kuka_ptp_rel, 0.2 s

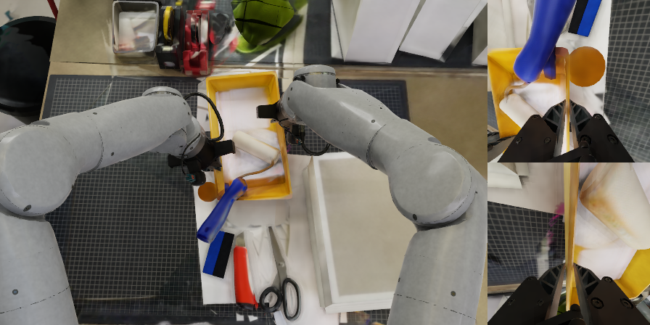R joints 8 -74 -45 -62 -27 -32 18, 578 -78 72, 30 22 -93, -14 97 18, 12. L joints 158 75 -118 -83 -6 -31 -15, 453 56 74, 1 -34 -94, -13 93 -34, 5. Camera 86 -12 1051, 36 1 -93, 3 -100 0

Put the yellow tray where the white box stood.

R: PTP_REL {A1 0.14, A2 0.03, A3 0.04, A4 -0.42, A5 0.07, A6 0.24, A7 0.19}
R: GRIP(0.0)
L: PTP_REL {A1 -0.16, A2 -0.16, A3 0.10, A4 -0.20, A5 0.09, A6 -0.01, A7 0.05}
L: GRIP(0.0)
